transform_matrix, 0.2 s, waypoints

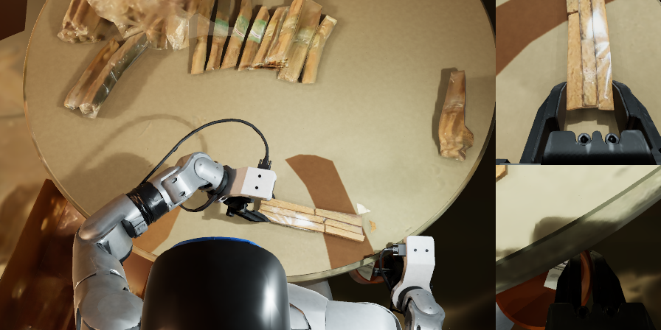R 150 -300 -57, 70 2 -71, -4 -100 -7, 9. L 232 -55 23, -19 -73 -66, -97 23 3, 41. Camera 2 -9 850, 36 -1 -93, -1 -100 1
right matrix: 0.709 -0.037 0.704 0.150 -0.074 -0.997 0.022 -0.300 0.701 -0.068 -0.710 -0.057; gripper: 0.009
left matrix: -0.128 -0.973 -0.192 0.232 -0.646 0.228 -0.728 -0.055 0.752 0.031 -0.658 0.023; gripper: 0.041

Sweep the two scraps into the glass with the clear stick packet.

right matrix: 0.709 -0.037 0.704 0.150 -0.075 -0.997 0.023 -0.300 0.701 -0.069 -0.710 -0.057; gripper: 0.000
left matrix: -0.116 -0.977 -0.178 0.235 -0.649 0.211 -0.731 -0.059 0.752 0.031 -0.659 0.035; gripper: 0.036
